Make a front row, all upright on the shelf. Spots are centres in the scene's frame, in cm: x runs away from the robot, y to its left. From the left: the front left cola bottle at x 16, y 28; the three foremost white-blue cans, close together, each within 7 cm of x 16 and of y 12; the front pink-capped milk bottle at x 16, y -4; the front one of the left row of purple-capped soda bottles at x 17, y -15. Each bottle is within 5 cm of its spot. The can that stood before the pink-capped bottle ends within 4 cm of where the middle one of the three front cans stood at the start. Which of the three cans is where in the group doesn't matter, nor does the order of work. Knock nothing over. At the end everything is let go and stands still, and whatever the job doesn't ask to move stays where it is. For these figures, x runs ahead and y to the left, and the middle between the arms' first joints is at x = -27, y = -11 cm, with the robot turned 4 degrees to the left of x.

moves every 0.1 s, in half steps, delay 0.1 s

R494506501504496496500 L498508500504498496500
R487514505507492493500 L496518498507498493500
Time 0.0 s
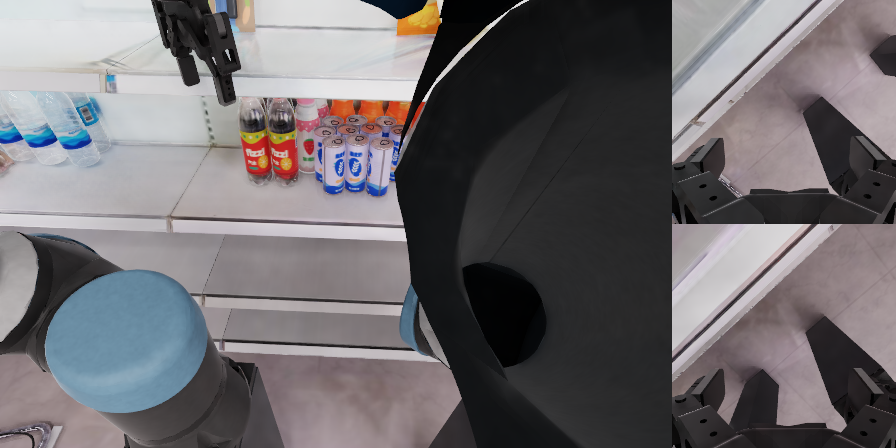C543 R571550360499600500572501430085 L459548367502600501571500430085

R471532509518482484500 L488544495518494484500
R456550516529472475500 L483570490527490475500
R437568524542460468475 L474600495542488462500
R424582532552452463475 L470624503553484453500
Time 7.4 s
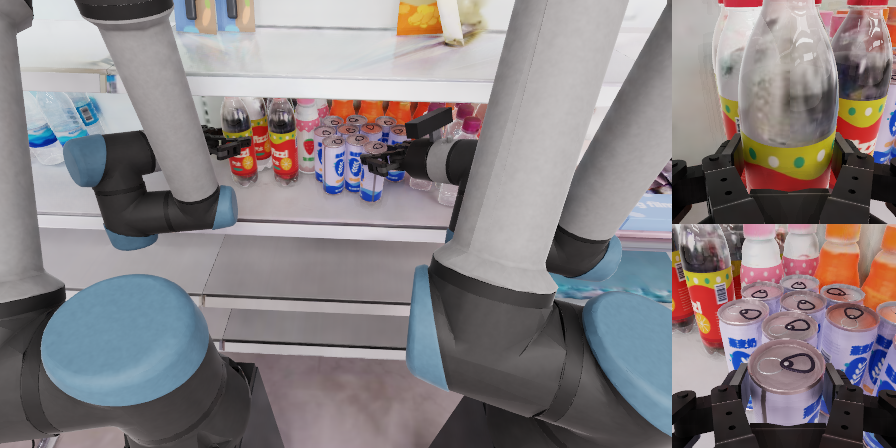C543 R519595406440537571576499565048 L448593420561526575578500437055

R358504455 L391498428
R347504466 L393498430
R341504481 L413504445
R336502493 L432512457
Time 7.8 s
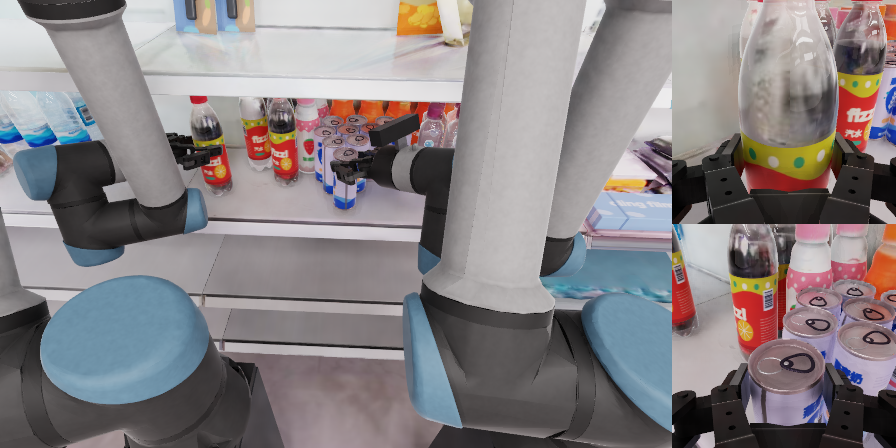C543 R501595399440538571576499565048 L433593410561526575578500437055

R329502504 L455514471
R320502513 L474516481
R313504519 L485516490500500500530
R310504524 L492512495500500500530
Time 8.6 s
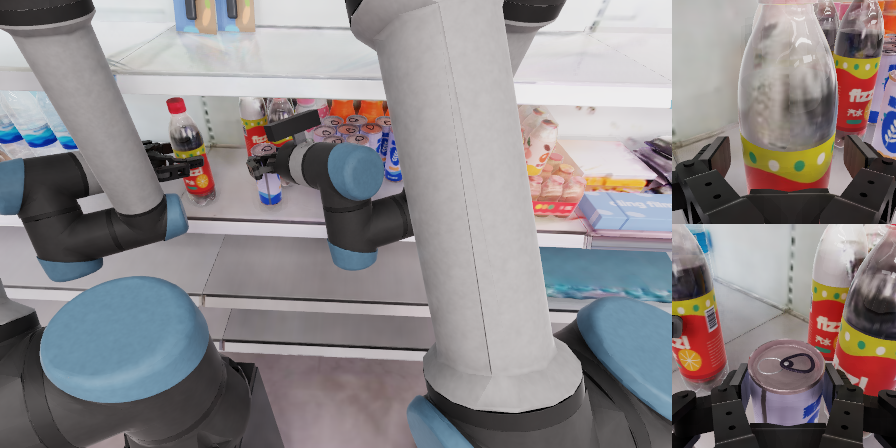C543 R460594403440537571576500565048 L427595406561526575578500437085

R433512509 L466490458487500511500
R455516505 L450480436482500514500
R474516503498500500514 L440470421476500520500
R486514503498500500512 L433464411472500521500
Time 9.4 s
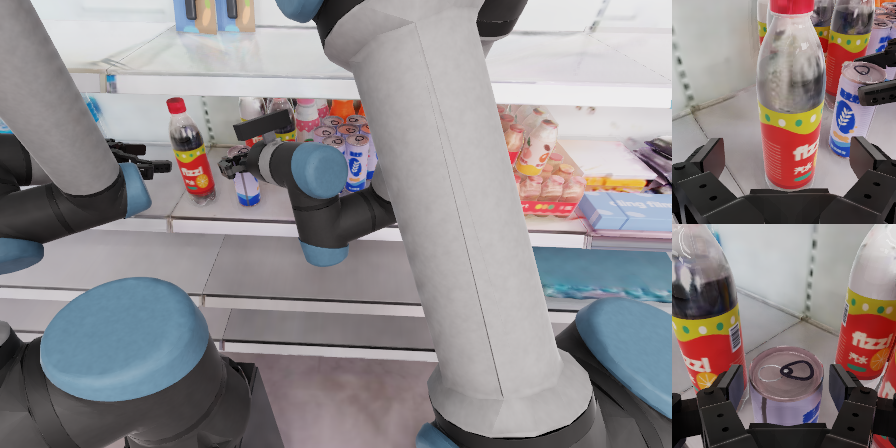C543 R452595404440537571576500565059 L416590393557544570578500437085

R498508500 L492494481494500503500
R500506500 L497498490
R500504500 L499500494
L500500496
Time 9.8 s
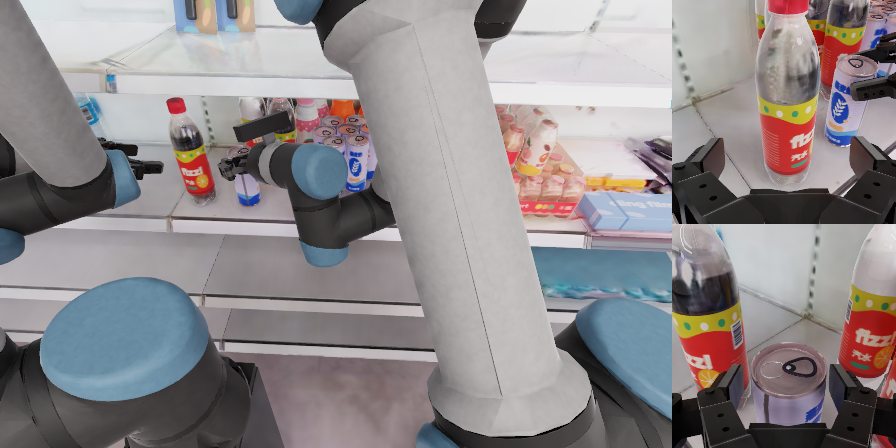C543 R452596404439538570576501566060 L414589391556547568577500437085

hold
hold
hold
hold
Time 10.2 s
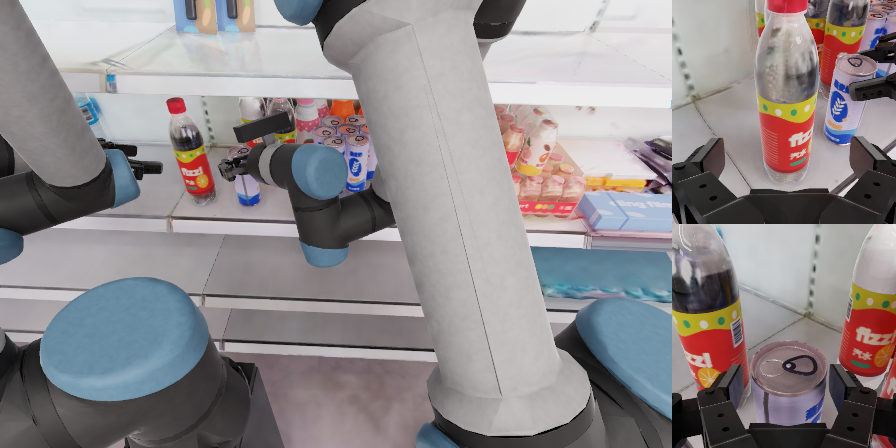C543 R452597404439538570576501566060 L414589391556547568578500437085

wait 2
R509494491
R516490482502500500500
R534482467504500502500
R547476455506500505500
R584462446509500507500
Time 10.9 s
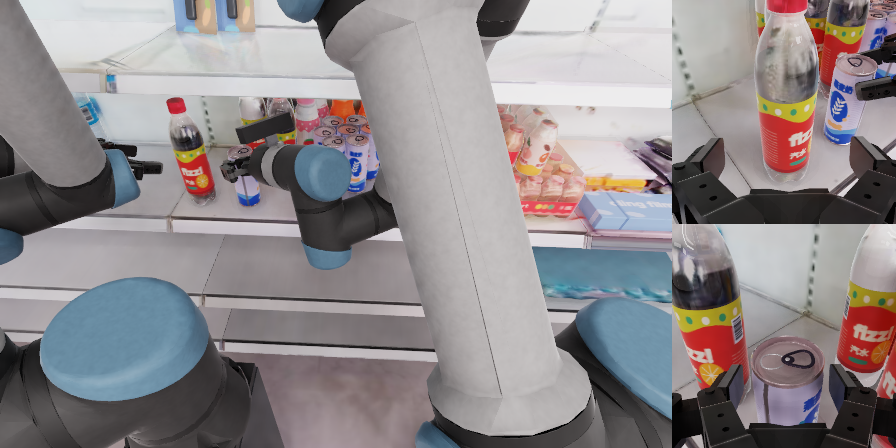C543 R454596402439537570576500565060 L414589391556547568578500437085

R616450444511500509500
R655446458513502509500
R682442471513502511500
R700454487513504511500
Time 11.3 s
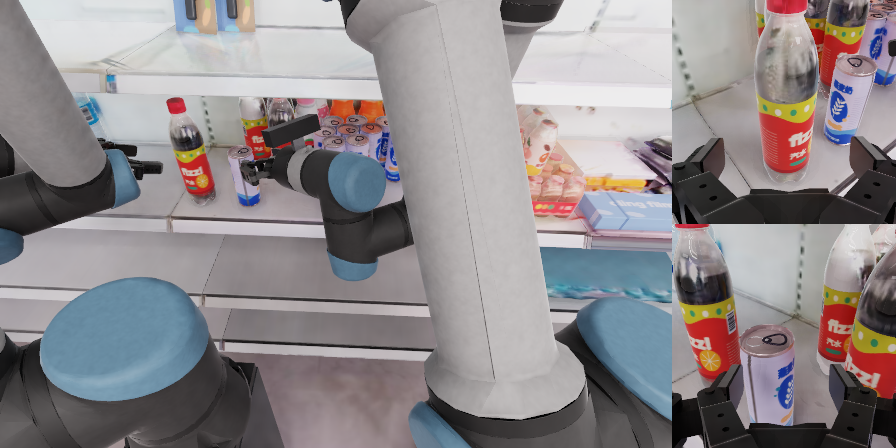C543 R469591397438532572576500565060 L415589391556547568578500437085

R711466500513504511500
R716478511511504509500
R717488519509504507500
R705494523506504503500
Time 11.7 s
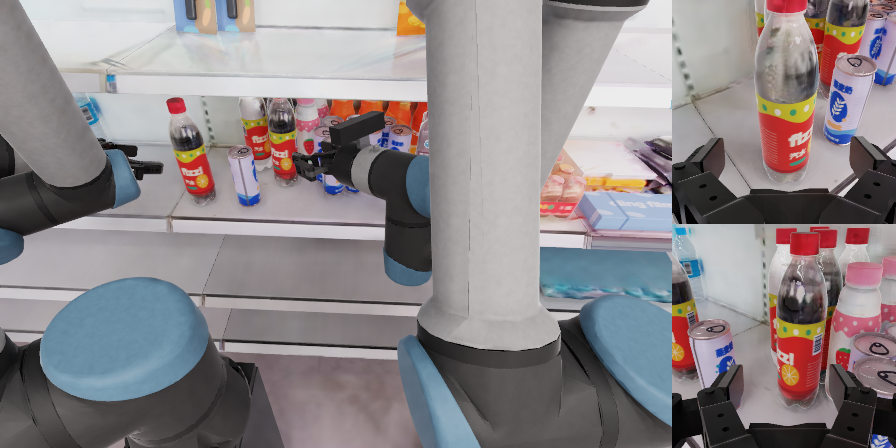C543 R495587398438526574577501564060 L415589391556547568578499437085

R694496526
R657498522
R621498517
R579498510
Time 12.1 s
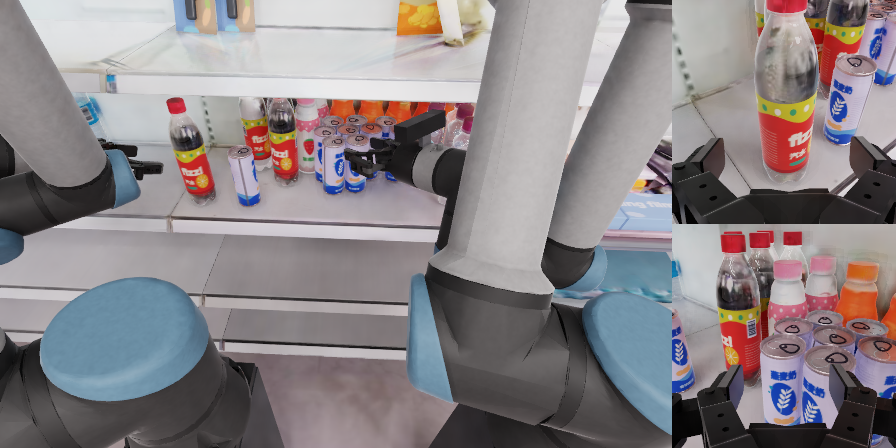C543 R517587401439525575578500563060 L415589391556547568578499437085

R546498505
R524498503
R510498501
R504498500
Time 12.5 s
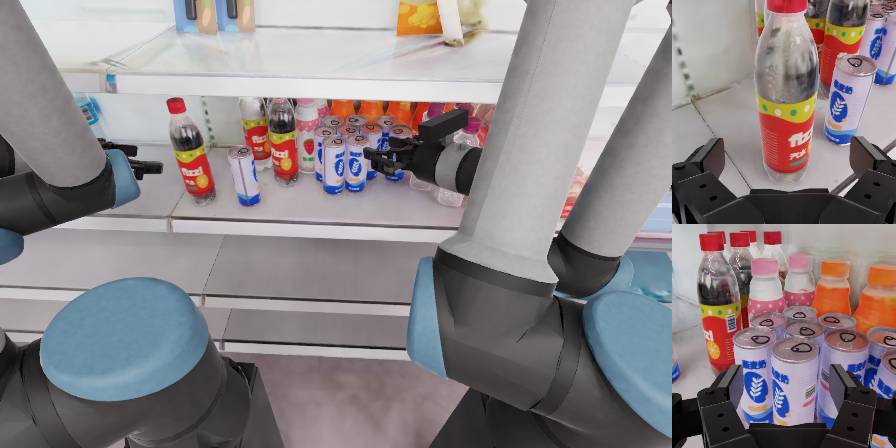C543 R523587402439525576578500563060 L415589391556547568578499437085

hold
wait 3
R495504508498500498500
R490510515496500498500
R478524538491500493500
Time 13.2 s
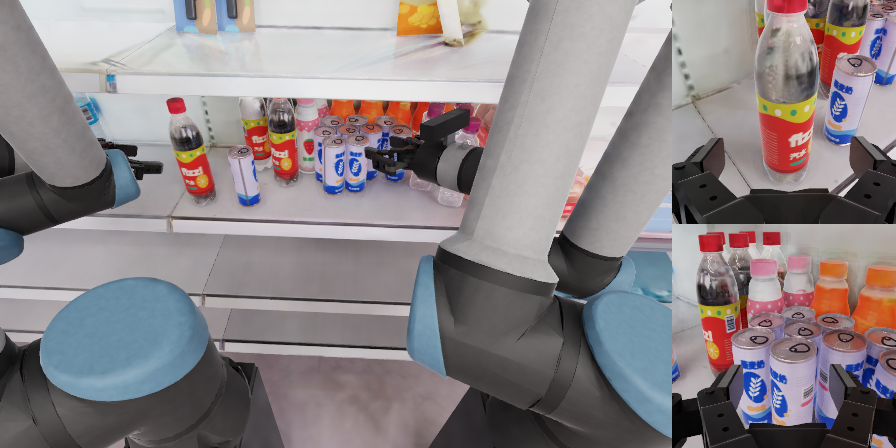C543 R523587402439525575578500563060 L415589391556547568578499437085

R468536559487498491500
R460544570485498488500
R456546574485498486500
R459538564487498489500
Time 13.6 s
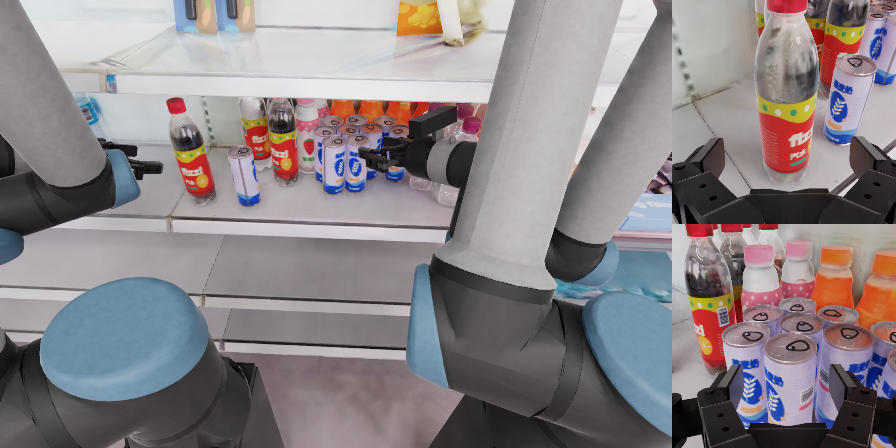C543 R519592409440531573577501563060 L415589391556547568578499437085

R464532553489498491500
R472522537493498493500
R479516526494500495500
R486510517498500498460
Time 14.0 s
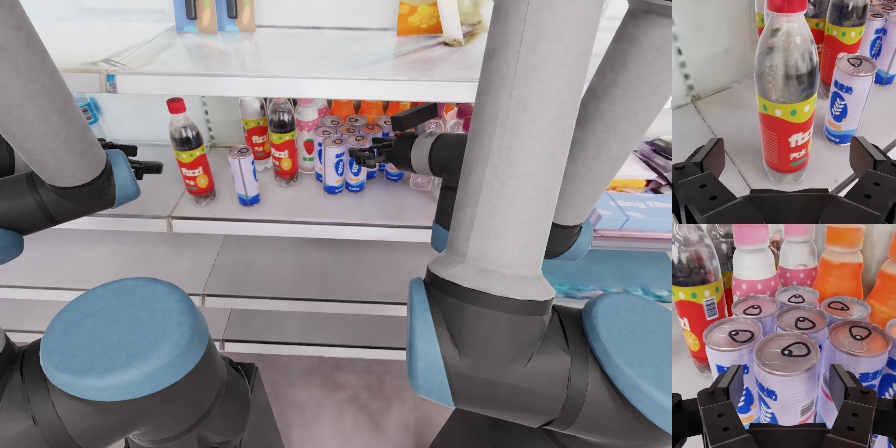C543 R515595414440537571577501564060 L415589391556547568578499437085

R493506509498500498460
R495502506500500498460
R498504504
R500502502500500500460
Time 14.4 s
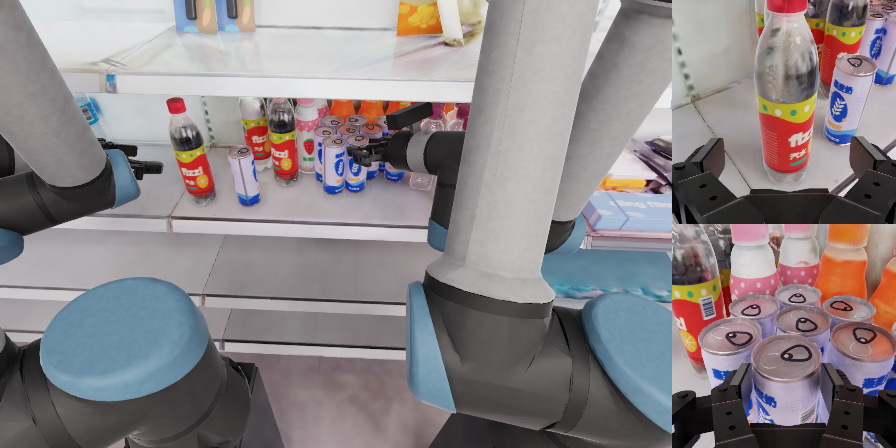C543 R514596415441537571577500564047 L415589391556547568578499437085

R500502500500500500460
R502498500500500500460
R500492500500500500460
R500490500
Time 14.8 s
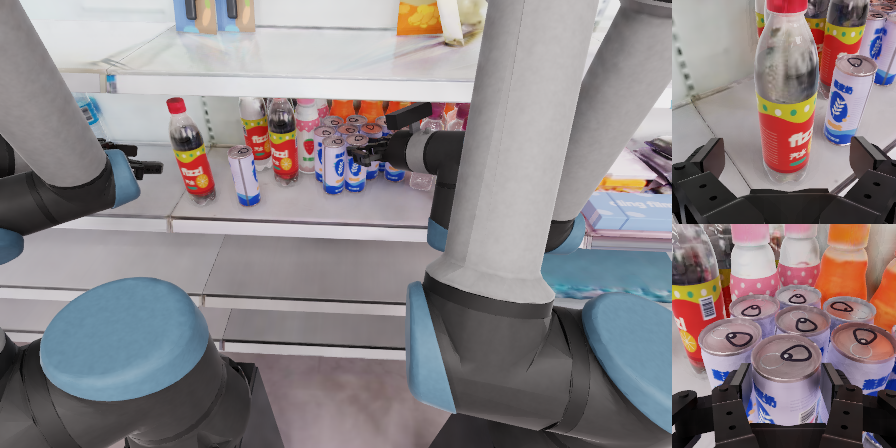C543 R514596416441537571577500564047 L415589391556547568578499437085

R500486500
R500488500
R500492500
R500494500
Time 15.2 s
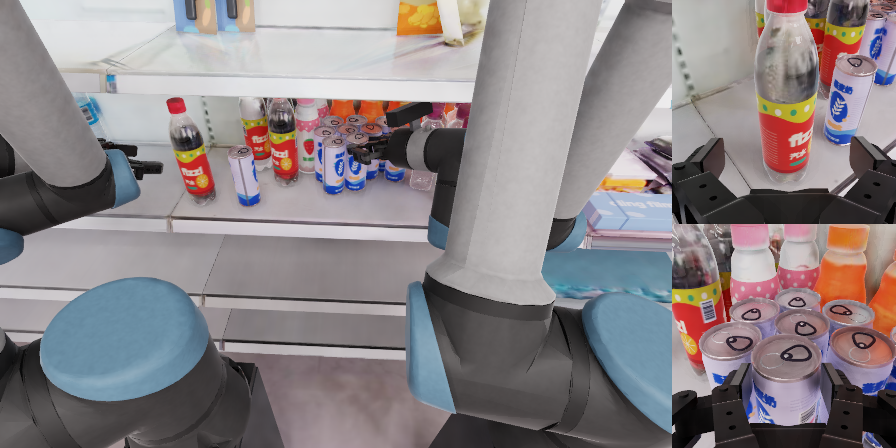C543 R514595416441537571577500564047 L415589391556547568578499437085

hold
hold
hold
hold
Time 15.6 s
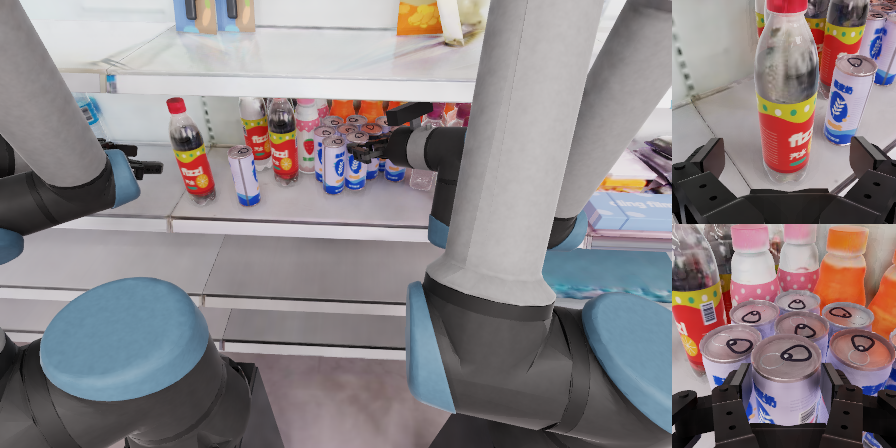C543 R514594416441537571577500564047 L415589391556547568578499437085

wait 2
R503500488
R504500476
R505500456
R502500440
R488500424
R475500413
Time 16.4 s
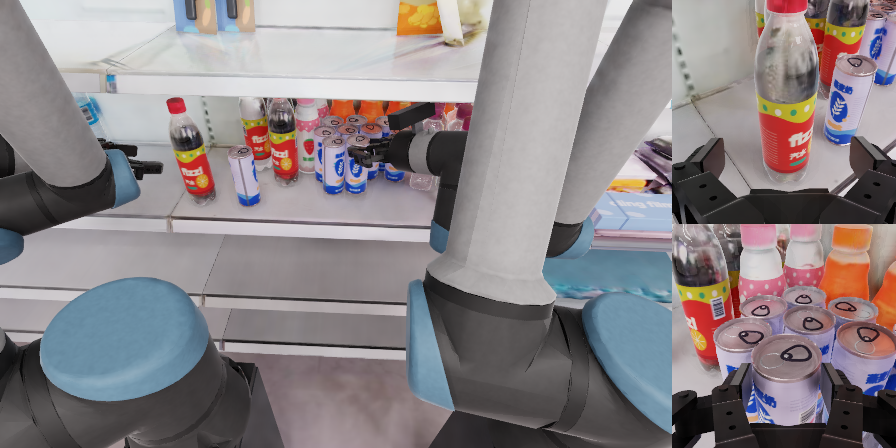C543 R514594410441538571577500564047 L415589391556547568578499437085

R443498412
R416500415
R384502436
R360502455
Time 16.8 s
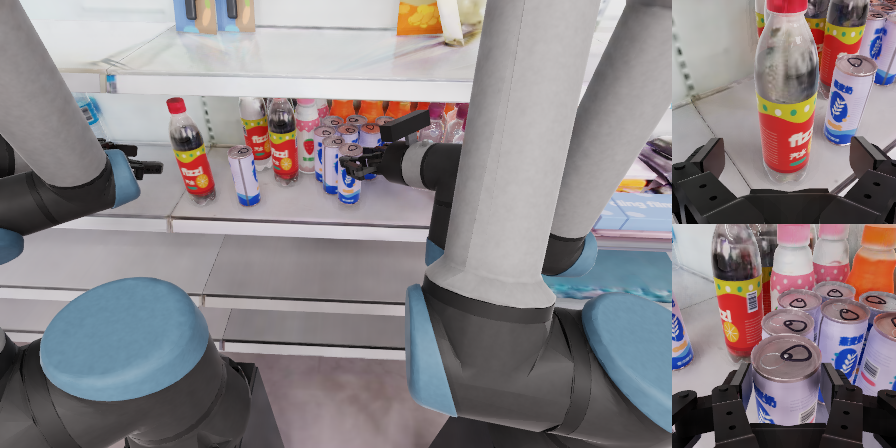C543 R507594400441537572577500564047 L415589391556547568578499437085

R335502481
R319502499
R322502511
R329502518
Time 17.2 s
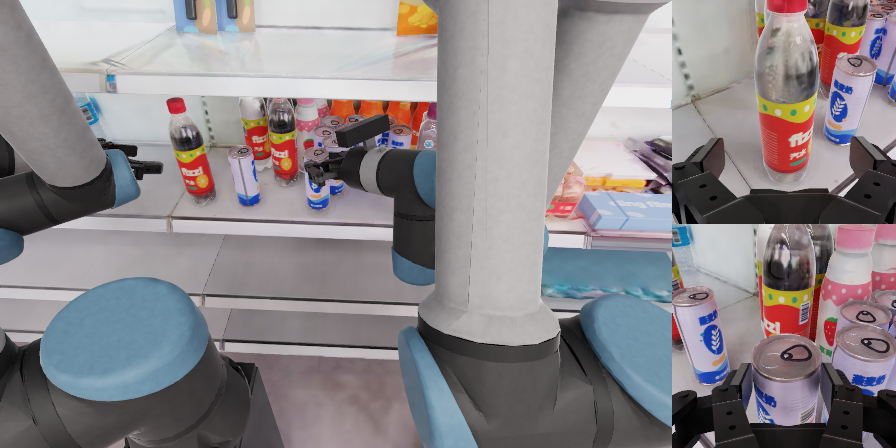C543 R490594398441537571577500564047 L415589391556547568578499437085

R361504518
R390504515
R425508510
R451512507
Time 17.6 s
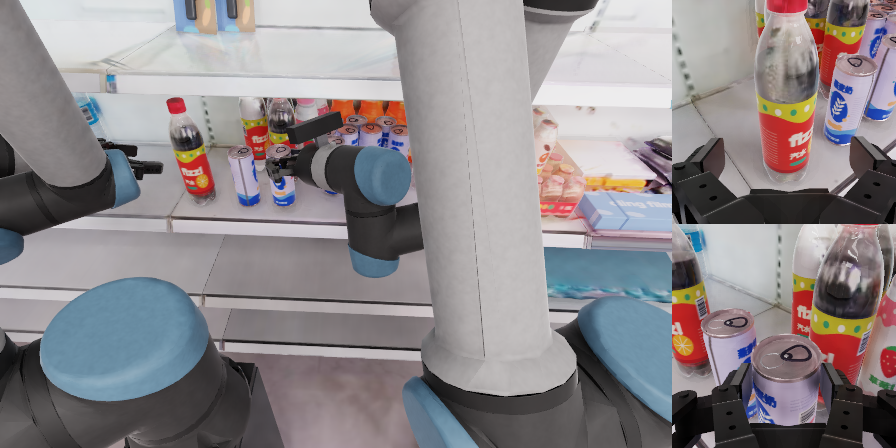C543 R472594400441537572577500564047 L415589391556547568578499437085

R471512505498500500514
R483512504498500500513
R492510503498500500513
R496508502498500500513
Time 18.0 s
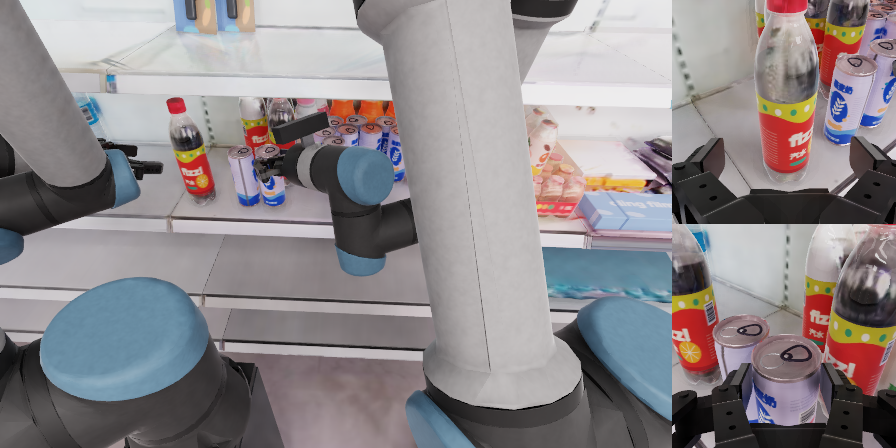C543 R468594400441537571577500564048 L415589391556547568578499437085

R498508502500500500511
R500508502
R500506502
R500504500
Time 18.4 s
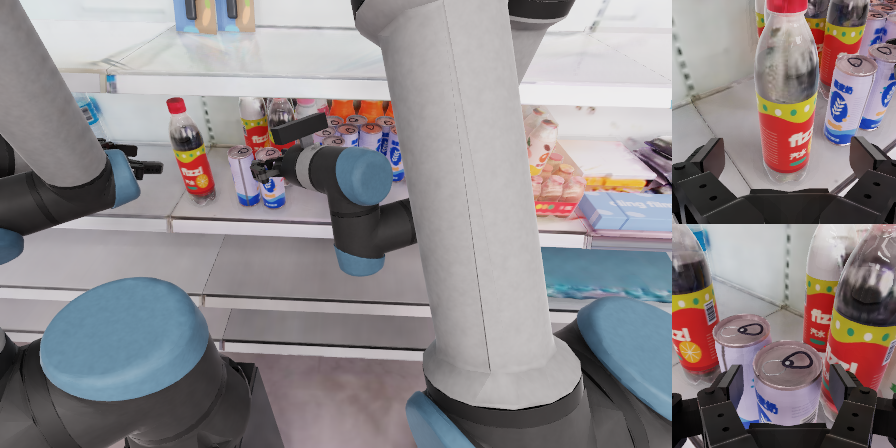C543 R468595400441537571577500564060 L415589391556547568578499437085

hold
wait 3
R501492488
R502486478500502500500
R502476460502506500500
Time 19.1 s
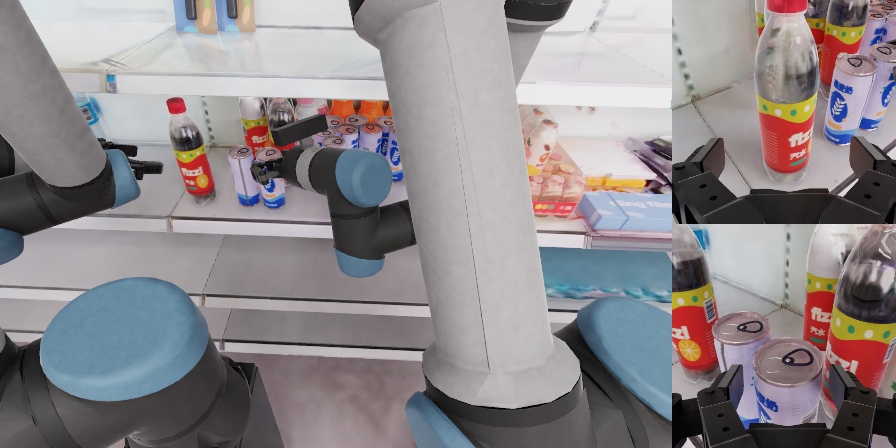C543 R468595400441537571577500564060 L415589391556547568578499437085

R500466446502508502500
R507454432504512504500
R512446425506514505500
R540446440508518505500
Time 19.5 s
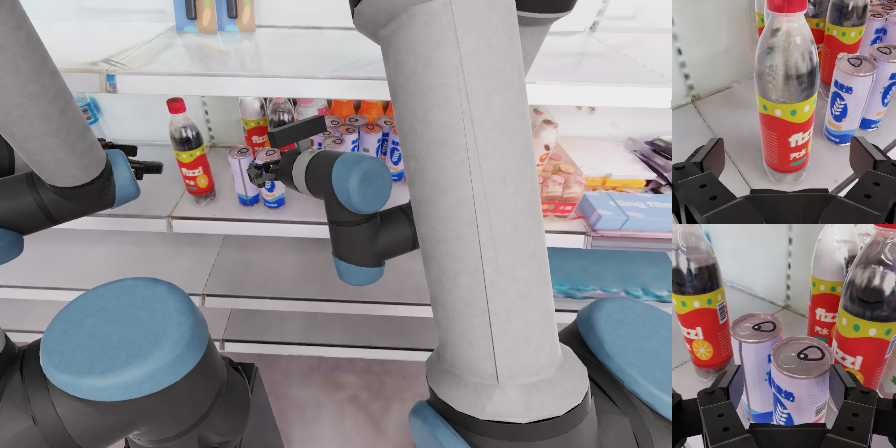C543 R468591393443536574579500561060 L415589391556547568578499437085

R567450457508520505500
R611464494508524505500
R648478524508528505500
R666490546508528505500
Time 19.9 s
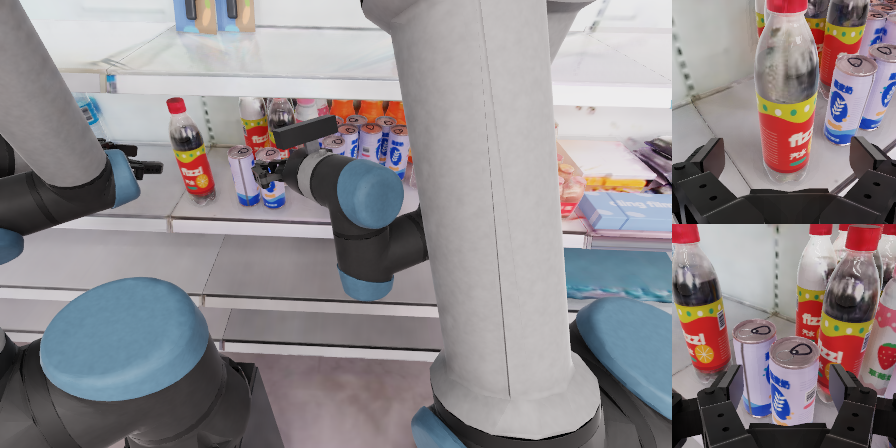C543 R478587389449533580584500554060 L415589391556547568578499437085

R671500558506526505500
R641504551506520503500
R612508542504516502500
R574506528502510500500
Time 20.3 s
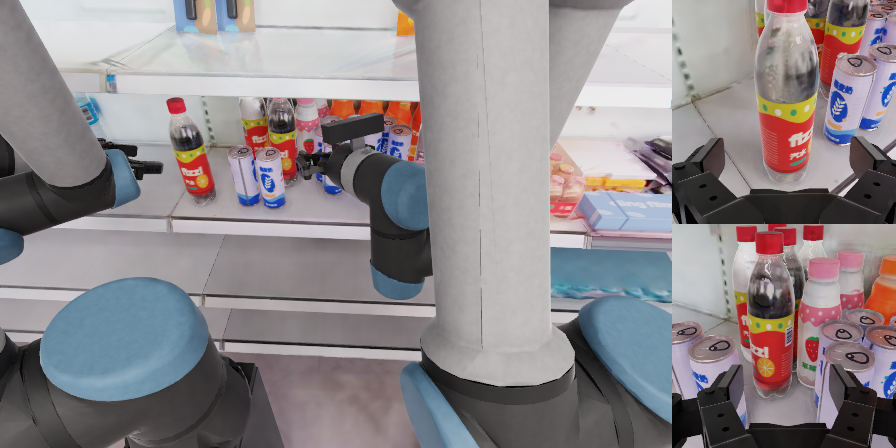C543 R495586395457530585589500545060 L415589391556547568578499437085

R544504517500506500500
R525502509
R512502503
R506500501
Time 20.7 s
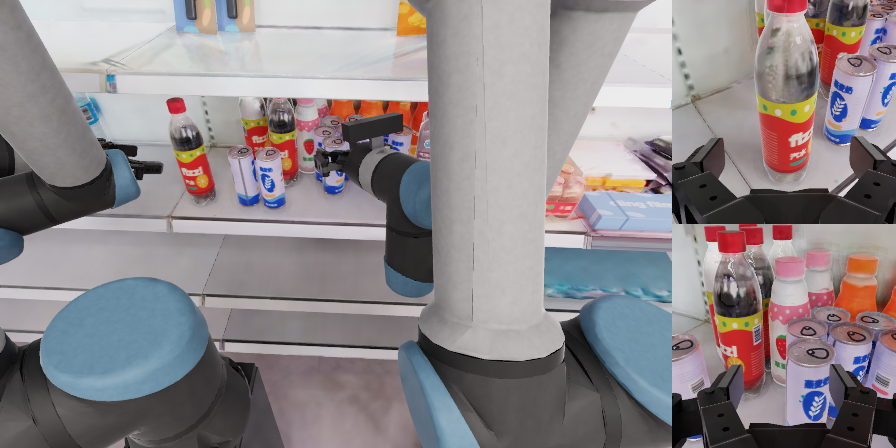C543 R502587398460530586591500542060 L415589391556547568578499437085

hold
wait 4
R501506510500502500500
R502512518498506500500
R501530546494514497500
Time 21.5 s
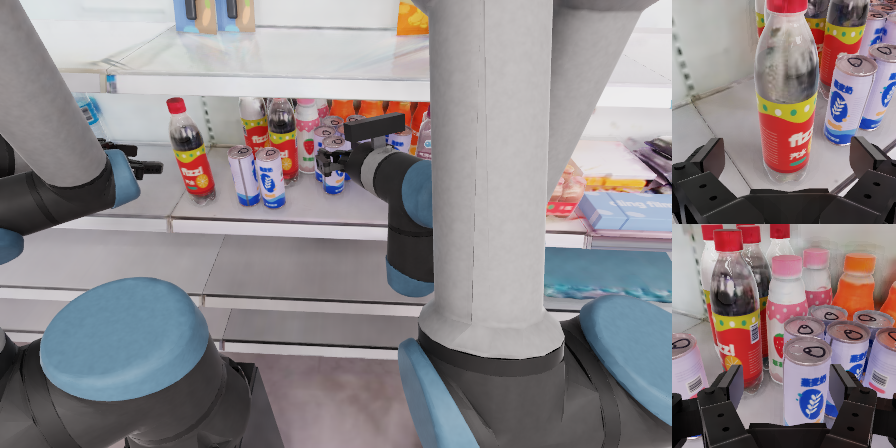C543 R502587399460530587591500542060 L415589391556547568578499437085

R501548570490520497500
R495554586488522495500
R488556593488522495500
R483546581490518497500
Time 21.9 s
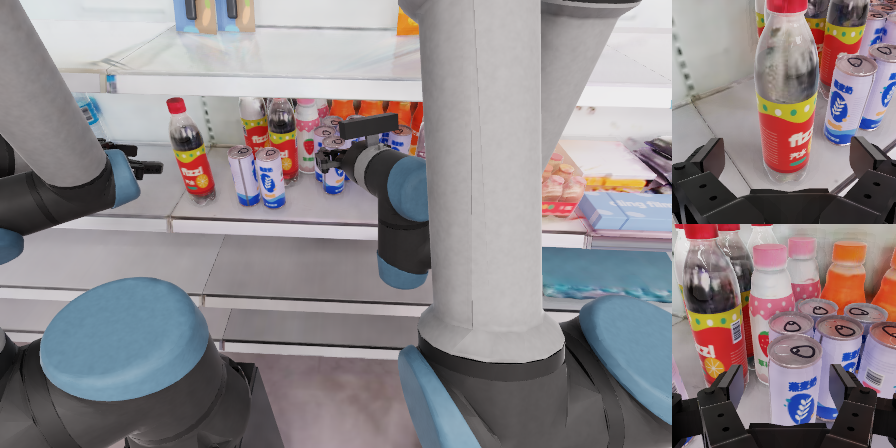C543 R502591405466533588593500536060 L415589391556547568578499437085

R483538569492514497500
R485528551494510499500
R488522535496506500500
R492516521496504500460
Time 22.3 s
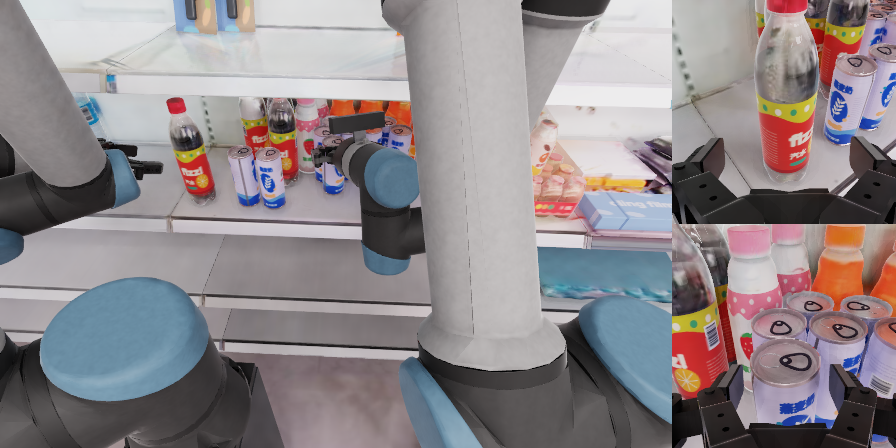C543 R501595414472536589595500530060 L415589391556547568578499437085

R495512512498502500460
R497508506498500500460
R498506502
R498506500500500500460
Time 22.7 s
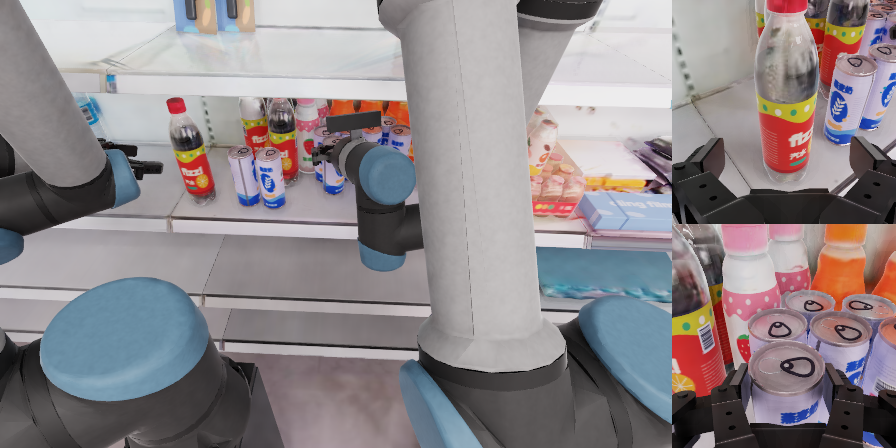C543 R500596416473537589596500529047 L415589391556547568578499437085

R498506500500500500460
R498500500500500500460
R498496500
R498492500
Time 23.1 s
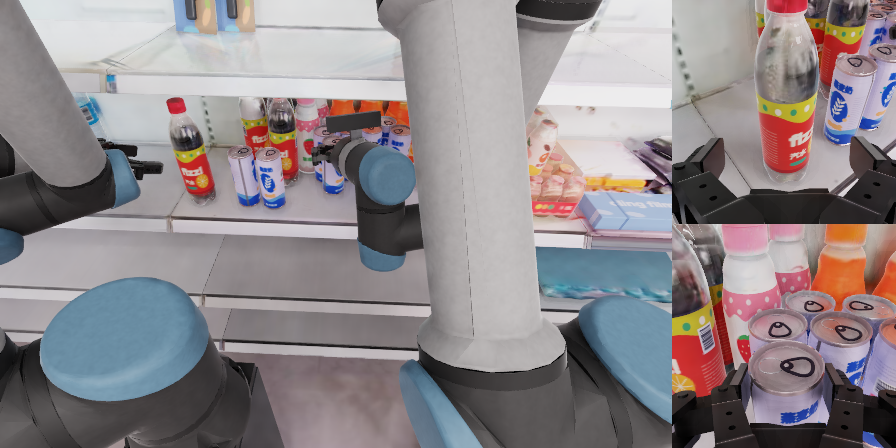C543 R500596416473537589596500529047 L415589391556547568578499437085

R500490500
R500490500
R500492498
R500494498
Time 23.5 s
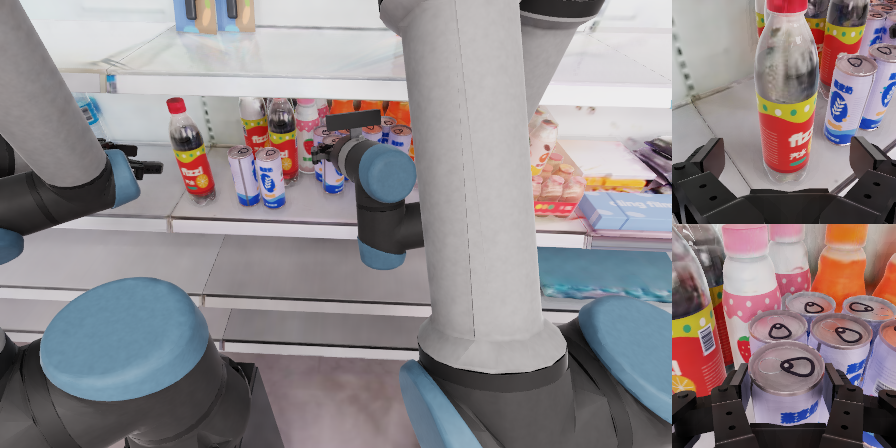C543 R500596416473538589596500529047 L415589391556547568578499437085

R500494498
R500496500
hold
hold
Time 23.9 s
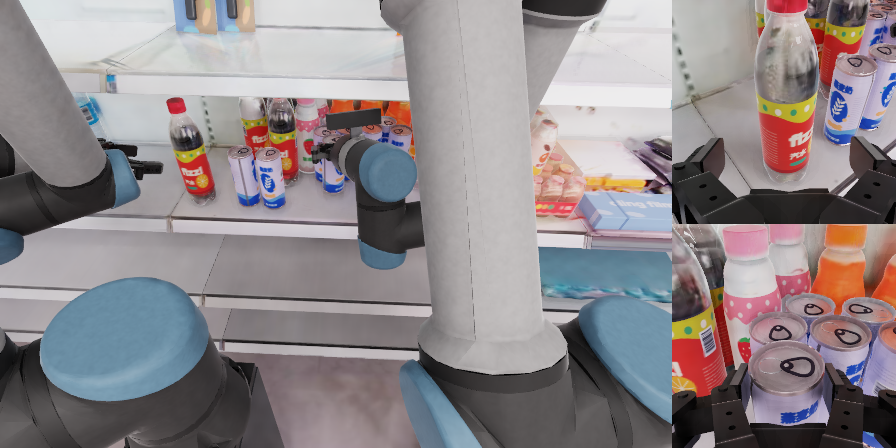C543 R500595416473537589596500529047 L415589391556547568578499437085

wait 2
R492500495500496500490
R485500490500490500490
R466500476500478500490
R450500463500466500490
R427498446500450500490
